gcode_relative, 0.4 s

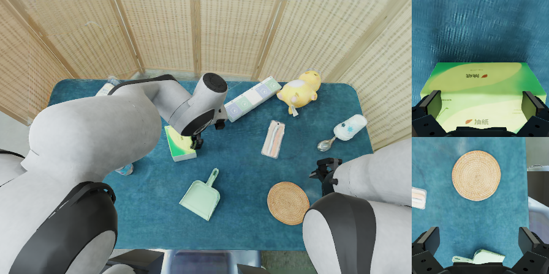R 333 -251 321, 1 0 -100, -100 0 -1, 85. L 537 99 76, -10 24 -97, -93 -37 0, 85. Camera 237 3 855, 36 4 -93, 14 -99 1

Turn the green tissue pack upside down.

T2 G91 G1 X4.3 Y-9.4 Z-1.9
